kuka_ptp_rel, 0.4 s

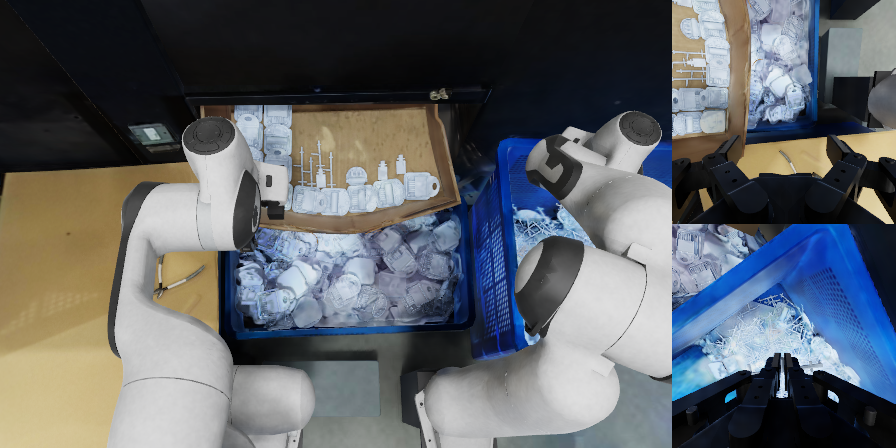R joints 4 5 -33 -136 3 149 -129, 471 -484 614, 13 -9 -99, 79 -59 16, 4. L joints 1 -41 0 -153 -1 111 45, 327 220 756, -1 -1 -100, -100 -1 1, 85. Camera 3 51 1622, 35 1 -94, 0 -100 -1

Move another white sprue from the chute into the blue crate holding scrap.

R: PTP_REL {A1 -0.19, A2 0.17, A3 0.19, A4 0.27, A5 -0.26, A6 -0.25, A7 0.29}
R: GRIP(20.1)
